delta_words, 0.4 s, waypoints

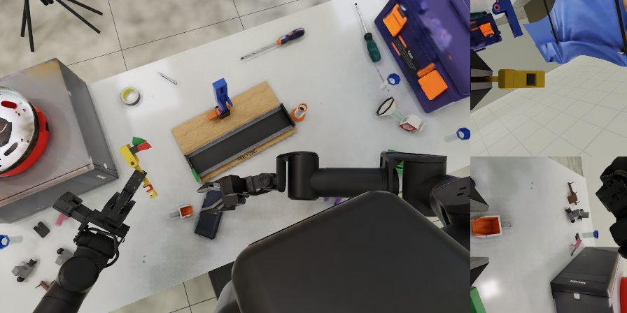R -93 809 23, -88 42 -22, -20 9 98, 49. L -227 627 72, 56 -32 77, 8 -90 -43, 6. Camera 893, 0 98 19, 100 0 0

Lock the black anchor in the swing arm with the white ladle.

R left 21 down 20 near 22 tipaway 7 ccw 6 tipright 7 open 1 L right 0 tipaway 0 close 6
